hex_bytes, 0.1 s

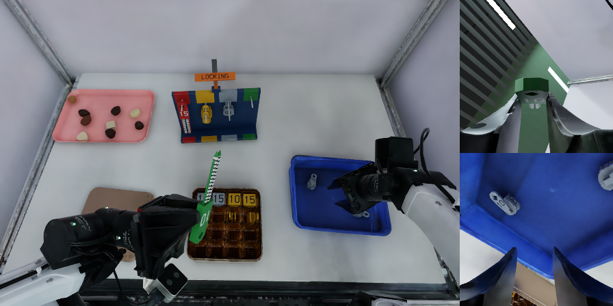R 276 649 247, -3 93 36, 42 34 -84, 33. L -43 358 103, 91 -35 -22, 41 68 61, 26. Camera 737, 0 87 49, 100 0 0

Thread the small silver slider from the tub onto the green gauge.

84982A81679C82A8C9A48800800800800800800FFF
